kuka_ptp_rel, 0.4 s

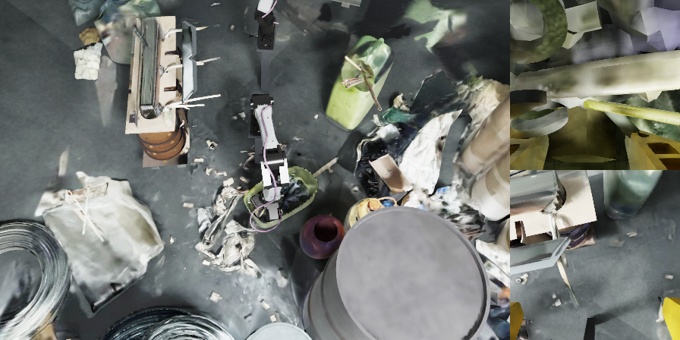R joints -13 77 98 -82 -7 -10, 279 -274 718, 50 0 -87, -1 -100 -1, 94. L joints 103 177 81 -15 11 -26, -19 457 66, 27 -32 -91, 76 65 0, 53. Camera -50 1163 1759, 3 -45 -89, -100 -7 0

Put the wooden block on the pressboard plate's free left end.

L: PTP_REL {A1 -0.22, A2 -0.05, A3 -0.02, A4 0.07, A5 -0.27, A6 -0.20}
L: GRIP(0.0)
